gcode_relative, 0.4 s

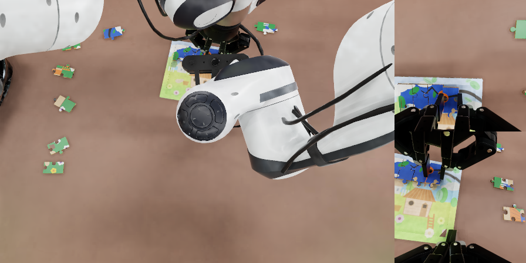R 361 -87 19, 44 -15 -88, -1 -99 16, 0. L 475 -57 24, 1 7 -100, -16 -98 -8, 23. Camera -4 -24 866, 33 0 -94, 3 -100 1

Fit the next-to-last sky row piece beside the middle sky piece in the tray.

T2 G91 G1 X0.9 Y-0.5 Z-1.1 A0.0 B0.0 C0.0 S13.4
